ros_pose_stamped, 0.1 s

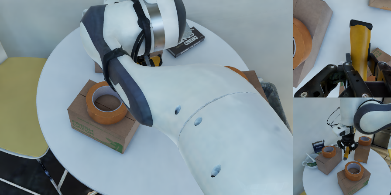R 627 89 195, 9 -12 -99, -95 -29 -5, 32. Camera 152 183 824, 50 -14 -85, -7 -99 12
pose: {position: {x: 0.6267, y: 0.0893, z: 0.1946}, orientation: {x: 0.801, y: -0.593, z: 0.072, w: 0.023}}
gripper: {position: 0.0323}

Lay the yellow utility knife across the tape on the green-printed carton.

pose: {position: {x: 0.6158, y: 0.0988, z: 0.1973}, orientation: {x: 0.801, y: -0.594, z: 0.071, w: 0.022}}
gripper: {position: 0.0000}
